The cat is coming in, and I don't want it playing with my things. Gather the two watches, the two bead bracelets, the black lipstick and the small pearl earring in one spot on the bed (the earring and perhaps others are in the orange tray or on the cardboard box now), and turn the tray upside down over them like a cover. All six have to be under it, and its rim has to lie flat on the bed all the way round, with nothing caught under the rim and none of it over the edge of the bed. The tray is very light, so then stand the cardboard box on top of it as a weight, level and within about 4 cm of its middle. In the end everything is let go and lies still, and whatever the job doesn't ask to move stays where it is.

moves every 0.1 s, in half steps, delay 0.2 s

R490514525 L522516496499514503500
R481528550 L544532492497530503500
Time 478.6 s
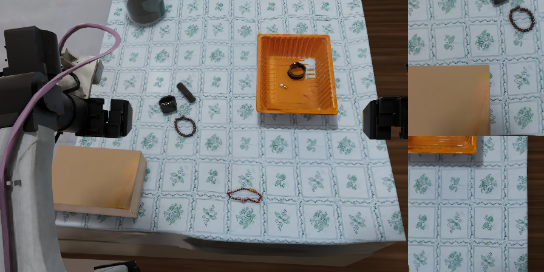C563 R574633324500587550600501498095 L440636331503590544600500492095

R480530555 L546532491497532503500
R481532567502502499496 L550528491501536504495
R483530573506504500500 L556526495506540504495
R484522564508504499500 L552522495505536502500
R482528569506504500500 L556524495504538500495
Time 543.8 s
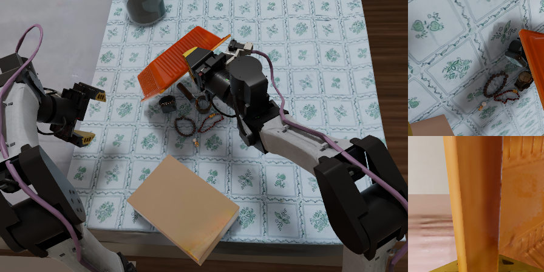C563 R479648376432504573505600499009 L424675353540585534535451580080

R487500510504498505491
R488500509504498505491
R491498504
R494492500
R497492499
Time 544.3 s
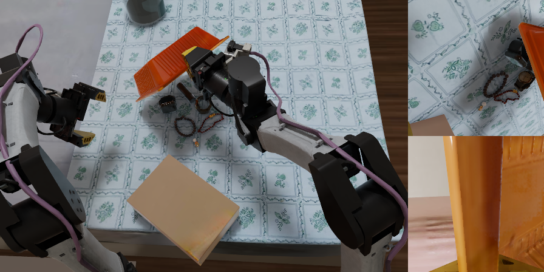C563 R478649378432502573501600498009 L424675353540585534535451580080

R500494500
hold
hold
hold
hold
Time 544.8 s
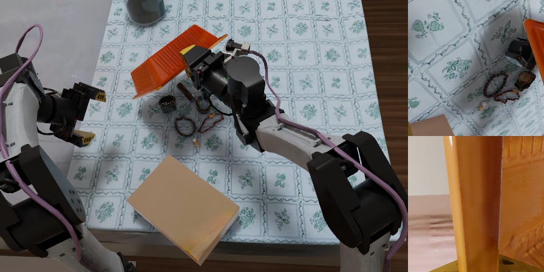C563 R477648378431500572499600500009 L424675353540585534535451580080

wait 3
R493530505
R484556508
R476578511499498498491
R473586508
R479562502
R489538498
R503538490496500495514
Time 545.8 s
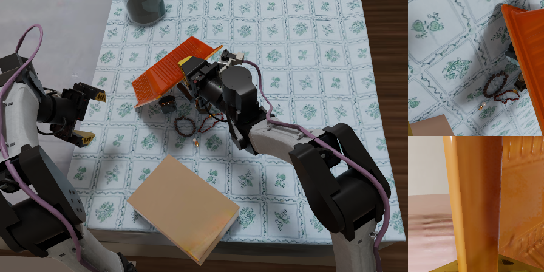C563 R474659380430501572500600499009 L424675353540585534535451580080

R514542482489500489500
R520550475485500484500
R527550470482502481493
R527536470482502481505
R526538468481500479506
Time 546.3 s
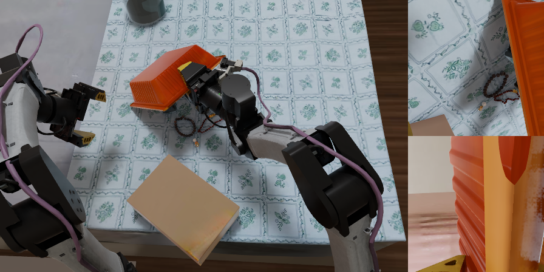C563 R475665378430503571502600497022 L424675353540585534535451580080

R529560469475500475517
R531560469476500477511
R533550470479502478516
R533540470481500479511
R530540473483500479516
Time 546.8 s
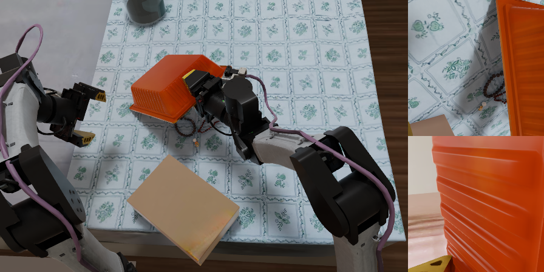C563 R478671374431516570511599488039 L424675353540585534535451580080

R531542475483500479510
R529546476483500479516
R529548474481502479511
R527552475481502479516
R527554477481502479511
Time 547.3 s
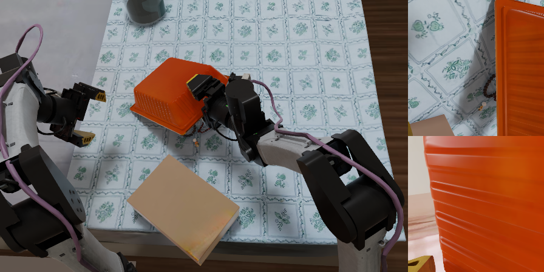C563 R480677371432529568520596479064 L424675353540585534535451580080

R527556477481500479515
R526556479484502481509
R524554480485502482505
R525550482487502484508
R524550484488502485508
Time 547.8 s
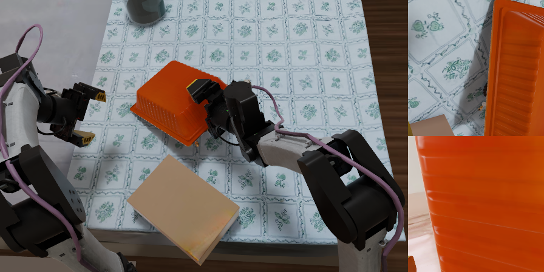C563 R482684369434539565527592472085 L424675353540585534535451580080

R524552484488502485505
R525554486488504485500
R525558486485504484500
R525562486485504484500
R523560487486504486500
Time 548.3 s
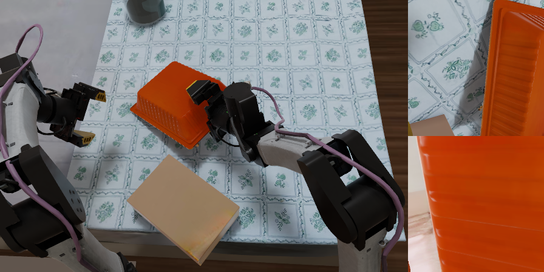C563 R482685368435542563530591471093 L424675353540585534535451580080

R523554487489504487500
R521548488489504487500
R522544489489504489500
R521544488489504489500
R521542488491502488500
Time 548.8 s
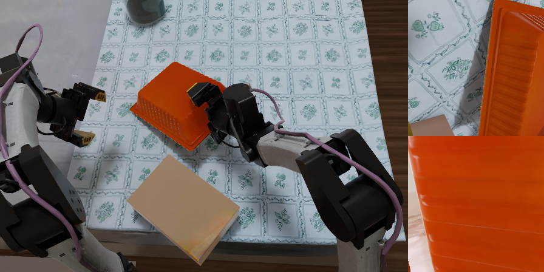C563 R483688368436545563532590469093 L424675353540585534535451580080

R520540490492502490500
R514528492493502492500
R507514497
hold
hold
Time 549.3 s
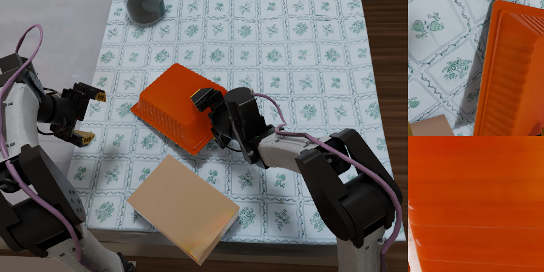C563 R485693366439550561535587464093 L424675353540585534535451580080

R498496501
R498496501
R498496501
R498496501
R498496501
R498496501
R498496501
hold
R511502489
R525510475
R536512467
R541496467506500504500
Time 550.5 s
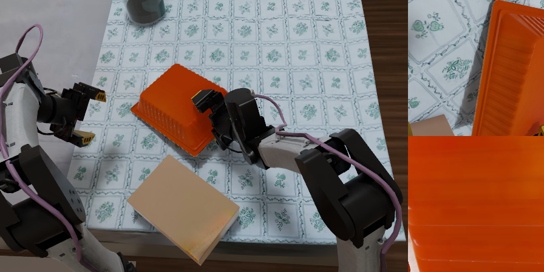C563 R487695365440552561537585463093 L424675353540585534535451580080

R540474470508498505500
R540474465508498505500
R544462457506498504500
R548450451506498504500
R538446460508496503500
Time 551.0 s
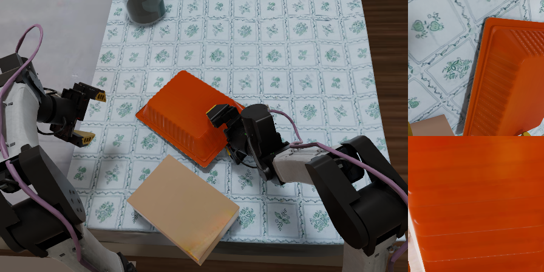C563 R496699357441554561537584461093 L424675353540585534535451580080

R532432451510498505500
R528428433512500504500
R523426410511504502500
R514418404516506502500
R503420402519510504500
